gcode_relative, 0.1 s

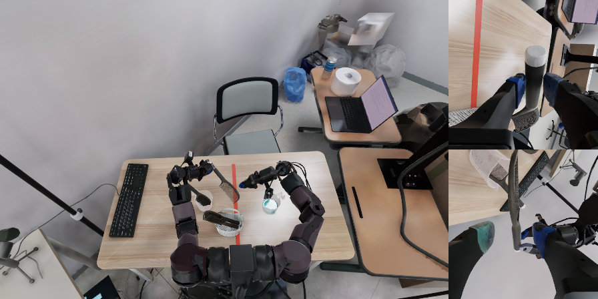R 362 -37 252, -7 85 -53, -61 38 70, 39. L 448 93 259, 45 -71 -54, 12 -55 83, 18. Camera -154 30 1267, 57 1 -82, -3 -100 -3

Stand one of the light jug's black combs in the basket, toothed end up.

T1 G91 G1 X1.2 Y7.7 Z-6.0 A3.6 B0.9 C-0.9 S32.7
T2 G91 G1 X0.2 Y-0.7 Z1.2 A-0.3 B0.1 C0.5 S0.0
